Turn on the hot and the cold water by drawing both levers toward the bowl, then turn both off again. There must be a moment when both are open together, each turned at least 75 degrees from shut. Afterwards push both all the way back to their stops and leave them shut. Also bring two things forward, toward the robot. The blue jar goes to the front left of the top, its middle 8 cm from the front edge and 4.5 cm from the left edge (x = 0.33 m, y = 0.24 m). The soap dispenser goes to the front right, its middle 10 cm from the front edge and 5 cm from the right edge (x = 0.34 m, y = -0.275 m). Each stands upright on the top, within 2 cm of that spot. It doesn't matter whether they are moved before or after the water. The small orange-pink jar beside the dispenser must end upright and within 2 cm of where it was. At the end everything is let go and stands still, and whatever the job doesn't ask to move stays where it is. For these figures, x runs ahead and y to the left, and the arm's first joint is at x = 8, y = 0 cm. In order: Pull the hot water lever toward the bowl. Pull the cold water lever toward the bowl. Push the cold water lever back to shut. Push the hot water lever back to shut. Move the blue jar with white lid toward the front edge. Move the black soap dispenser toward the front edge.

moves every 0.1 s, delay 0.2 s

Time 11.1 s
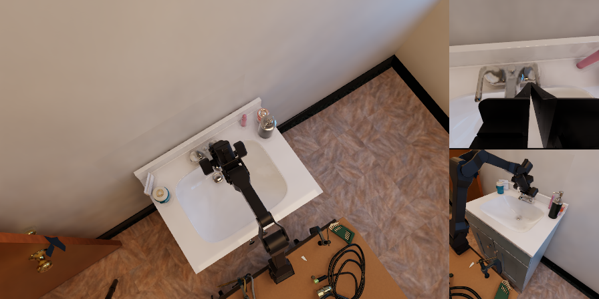C574 R486857346469577556587500550000

R512503508500503500500
R512503509500503500500
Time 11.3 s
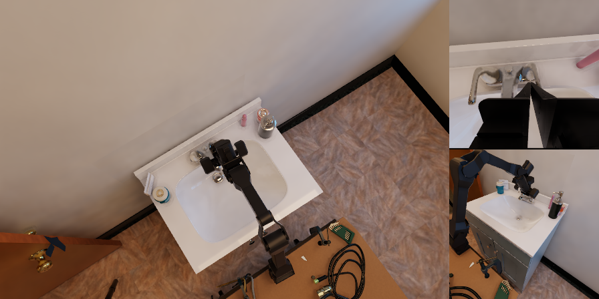C574 R487857348469577556588500548000

R511502510500503500500
R509502511500503500500
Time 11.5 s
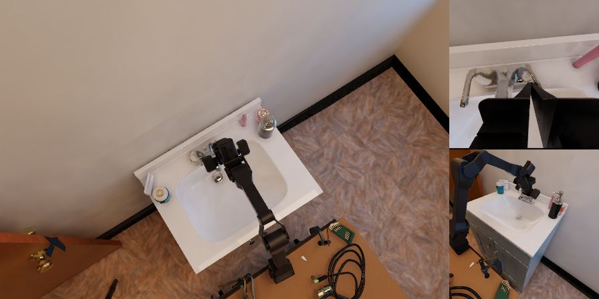C574 R490857349470576557588500547000

R508503511
R508502512500503500500
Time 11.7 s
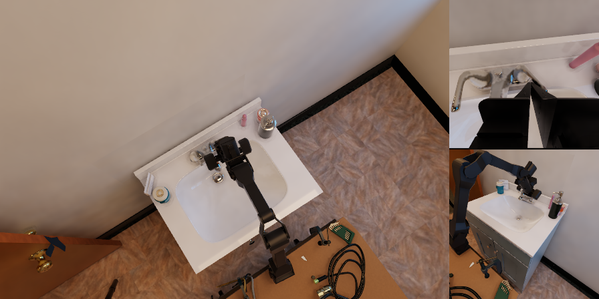C574 R491858352471576558589500545000

R507502513
R504502513499502499500
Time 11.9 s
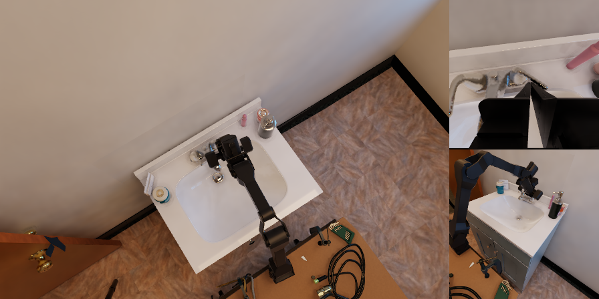C574 R492858354471576558590500544000

R504501514
R501500514500501500500
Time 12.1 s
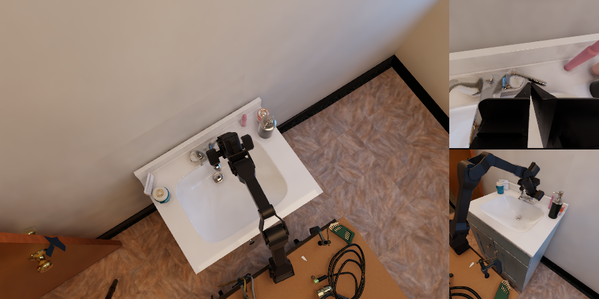C574 R493858357472577558590500543000

R500500514
R498499510
